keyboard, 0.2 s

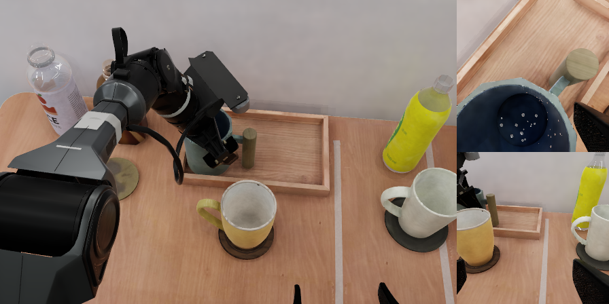R 139 572 155, -1 34 94, 100 -1 1, 100. L -23 626 437, 36 91 22, 53 0 -85, 99. Camera 703, 0 84 54, 100 0 0

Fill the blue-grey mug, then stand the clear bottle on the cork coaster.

L> d1 f1 s1
